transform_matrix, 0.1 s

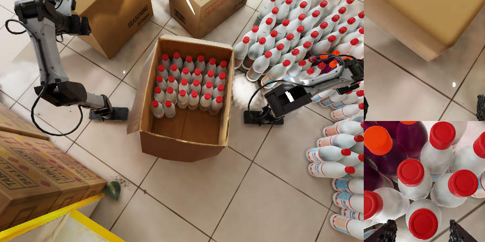R 117 -669 192, 23 -53 -82, -91 -40 0, 46. L 271 453 304, 45 2 -89, 2 -100 -1, 94. Camera -264 9 979, 24 1 -97, 3 -100 0
right matrix: 0.334 -0.914 0.229 0.117 -0.747 -0.405 -0.527 -0.669 0.574 0.005 -0.819 0.192; gripper: 0.046
left matrix: 0.894 0.019 0.448 0.271 0.013 -1.000 0.017 0.453 0.448 -0.010 -0.894 0.304; gripper: 0.094

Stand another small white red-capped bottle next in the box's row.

right matrix: 0.366 -0.914 0.174 0.117 -0.817 -0.406 -0.409 -0.671 0.444 0.008 -0.896 0.148; gripper: 0.044
left matrix: 0.894 0.019 0.448 0.271 0.013 -1.000 0.017 0.452 0.449 -0.009 -0.894 0.304
